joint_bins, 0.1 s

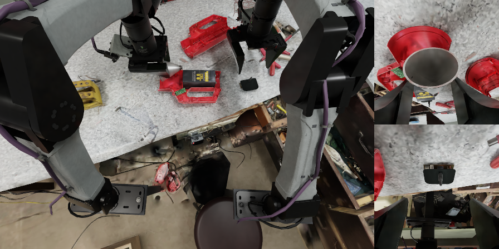R joints 8 138 131 -90 1 -5, 401 -180 80, -11 -4 -99, 23 -97 1, 86. L joints -15 116 97 -68 1 -107, 386 89 82, 4 -2 -100, 100 4 4, 52. Camera 52 0 543, 31 3 -95, 4 -100 -2

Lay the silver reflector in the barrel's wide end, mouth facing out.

128 128 128 128 128 128 253 128 128 128 128 128 128 37
